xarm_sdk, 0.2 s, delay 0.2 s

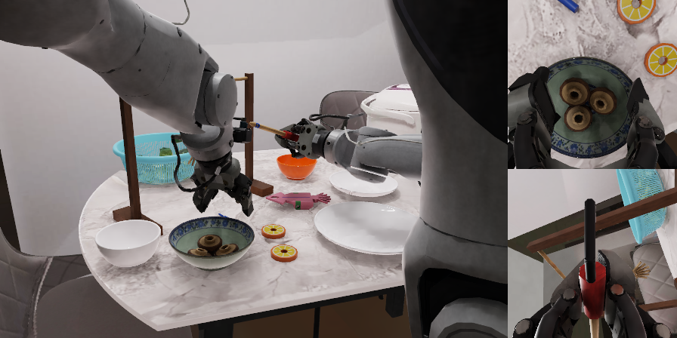R 490 -129 166, 100 4 -1, -2 37 -93, 7. L 373 125 90, 22 -39 -89, -88 -47 -2, 71. Camera -193 560 407, 71 -63 -32, -66 -75 0
right.set_servo_cartesian([489.5, -128.8, 165.5, -90.5, 21.5, -87.8])
right.set_gripper_position(52)
left.set_servo_cartesian([372.8, 124.7, 90.4, -178.8, -26.6, -62.6])
left.set_gripper_position(504)

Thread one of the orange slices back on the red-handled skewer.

right.set_servo_cartesian([489.3, -127.7, 166.1, -90.4, 15.9, -87.5])
right.set_gripper_position(0)
left.set_servo_cartesian([369.8, 81.2, 88.4, -178.4, -21.0, -76.7])
left.set_gripper_position(503)
